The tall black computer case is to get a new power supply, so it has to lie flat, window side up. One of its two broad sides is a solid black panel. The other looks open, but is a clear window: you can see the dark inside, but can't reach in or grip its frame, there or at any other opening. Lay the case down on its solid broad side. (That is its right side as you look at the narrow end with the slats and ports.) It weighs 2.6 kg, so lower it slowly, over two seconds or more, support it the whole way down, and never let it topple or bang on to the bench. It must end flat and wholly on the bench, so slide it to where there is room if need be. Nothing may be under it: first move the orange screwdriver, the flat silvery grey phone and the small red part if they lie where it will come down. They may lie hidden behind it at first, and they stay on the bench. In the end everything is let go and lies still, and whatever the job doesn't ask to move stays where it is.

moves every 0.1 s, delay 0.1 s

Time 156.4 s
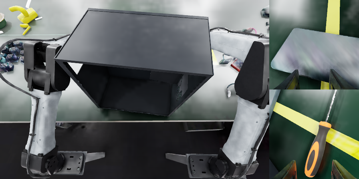C564 R545630354440578518577550539045 L491634369571569515514507401039

R492515499 L504517486488493495500
R494514499 L498527481486494501500
R498511499 L491537478484494507500
R501508498 L484547476483494510500
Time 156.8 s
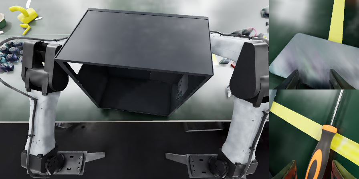C564 R541634355440578518577551539045 L493634369575563518521503402039

R503506499499501498495 L475548480484494511500
R503506500499501498495 L466548483485493512500
R503507500499501498492 L458547483486494512500
R503508500499501498492 L453546484487494511500
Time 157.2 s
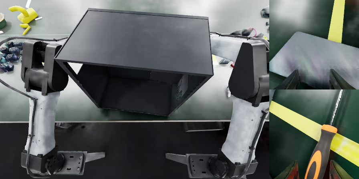C564 R541635354440578517577551539039 L492634369575564517522500402039

R503506501500501498492 L441545488488494512500
R503504500500501498492 L445544490489494512500
R503504499499501498492 L438543494492494513500
R503504499499501498492 L434540499495495512500
